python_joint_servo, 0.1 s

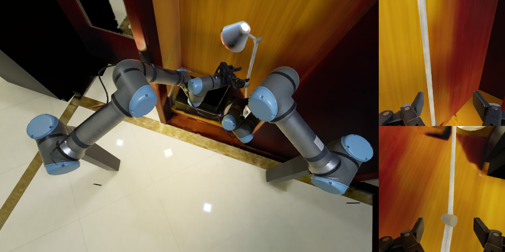R joints -218 -24 114 -206 205 -140, 408 -289 450, 82 -40 -41, 27 90 -33, 79. L joints -145 -158 -67 33 82 -2, 414 -235 651, 44 -88 -19, -89 -46 6, 79. Camera -262 27 1545, 37 1 -93, 7 -100 1
right.servo_j([-3.802, -0.427, 1.992, -3.595, 3.579, -2.440])
right.gripper.move(0.079)
left.servo_j([-2.523, -2.762, -1.166, 0.568, 1.434, -0.034])
left.gripper.move(0.079)

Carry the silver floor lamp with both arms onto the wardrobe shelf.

right.servo_j([-3.753, -0.518, 2.043, -3.464, 3.558, -2.331])
left.servo_j([-2.546, -2.686, -1.274, 0.602, 1.457, -0.040])
